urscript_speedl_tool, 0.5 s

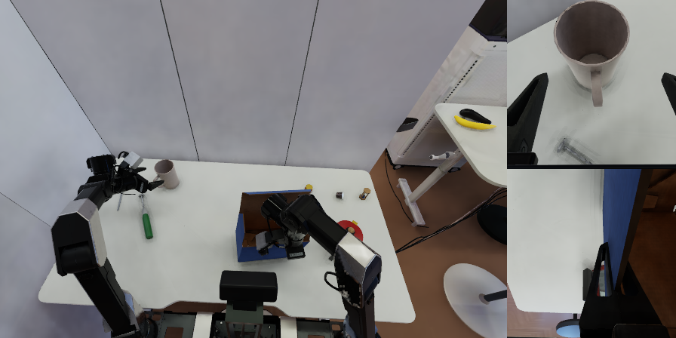R 133 718 266, 6 100 7, -13 -6 99, 2. L -358 717 526, 45 56 69, 83 3 -56, 96. Camera 853, 2 78 62, 100 -3 0

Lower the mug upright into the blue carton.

speedl(in_tool([0.000, 0.000, 0.000, 0.00, 0.00, 0.00]), a=5) # right
rq_move(255) # right
speedl(in_tool([0.001, -0.010, 0.001, 0.02, -0.05, -0.06]), a=5) # left
rq_move(0) # left
